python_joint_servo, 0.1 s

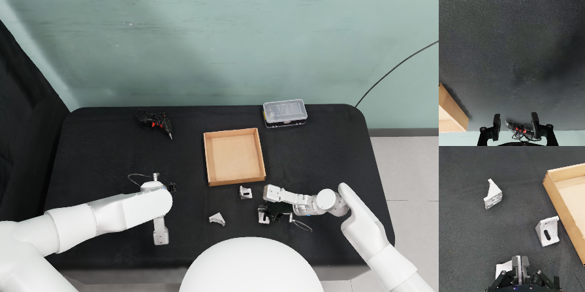R joints 30 47 -44 -94 14 21 52, 421 -101 58, 18 70 -69, 98 -17 8, 6. L joints -104 47 128 -106 41 -5 -52, 485 225 100, 49 5 -87, -11 99 0, 46. Camera 36 39 1186, 48 0 -88, -1 -100 -1
right.servo_j([0.521, 0.824, -0.762, -1.644, 0.242, 0.368, 0.915])
right.gripper.move(0.006)
left.servo_j([-1.814, 0.812, 2.237, -1.853, 0.721, -0.091, -0.900])
left.gripper.move(0.046)

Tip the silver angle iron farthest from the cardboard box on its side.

right.servo_j([0.563, 0.824, -0.789, -1.681, 0.203, 0.425, 0.926])
right.gripper.move(0.000)
left.servo_j([-1.818, 0.819, 2.239, -1.848, 0.731, -0.106, -0.890])
left.gripper.move(0.047)
